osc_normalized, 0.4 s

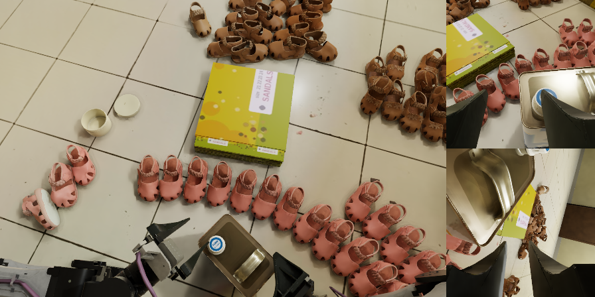R 95 -146 276, 55 72 -42, 36 25 90, 24. L 128 34 320, 74 -66 -12, -67 -74 -6, 60. Camera 58 -35 965, 38 5 -92, 13 -99 0

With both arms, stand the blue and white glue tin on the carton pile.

[-0.133, 0.100, -0.015, 0.066, -0.107, 0.178, 0.45, -0.105, -0.117, -0.068, -0.085, -0.036, 0.009, -0.38]
